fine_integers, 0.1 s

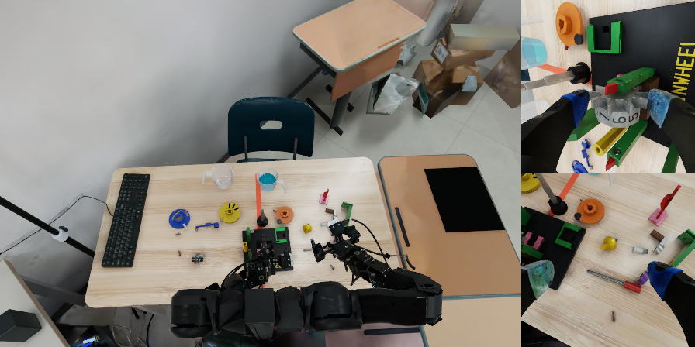R 262 -224 202, 68 32 -66, 42 -91 0, 91. L 245 -36 93, 58 -23 -78, -81 -4 -59, 56. Camera -87 -10 1242, 50 0 -87, -3 -100 -2
26202,-22404,20164,-26488,-5829,-11938,9072,24532,-3599,9280,-18953,19695,-8720,5588

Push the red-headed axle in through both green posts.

26303,-22532,19986,-26836,-5012,-11793,5100,24524,-3574,9139,-18981,19683,-8599,4222
